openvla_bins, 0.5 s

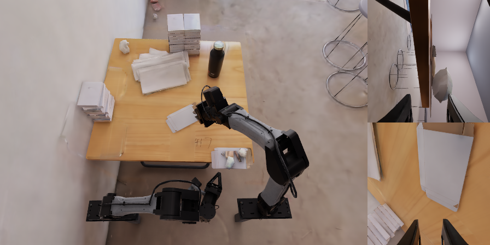R 57 -39 991, -47 -2 88, 40 88 23, 21. L 151 240 986, 39 -81 45, -1 -49 -87, 33. Camera 986, -1 -47 -88

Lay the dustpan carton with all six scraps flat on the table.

128 128 128 128 128 128 55 128 128 128 128 128 128 85
